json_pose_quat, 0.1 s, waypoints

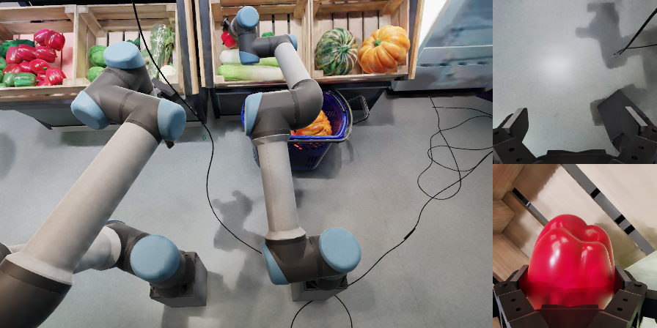R 975 31 537, 69 24 -69, -39 -67 -63, 72. L 331 252 619, 0 0 -100, -65 -76 0, 85. Camera -200 4 1271, 54 -1 -84, -4 -100 -1
{"right": {"position": [0.975, 0.031, 0.537], "rotation": [0.253, -0.863, 0.314, -0.305], "gripper": 0.072}, "left": {"position": [0.331, 0.252, 0.619], "rotation": [0.001, 0.938, -0.348, 0.003], "gripper": 0.085}}

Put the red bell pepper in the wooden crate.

{"right": {"position": [0.996, 0.039, 0.514], "rotation": [0.253, -0.863, 0.314, -0.304], "gripper": 0.033}}
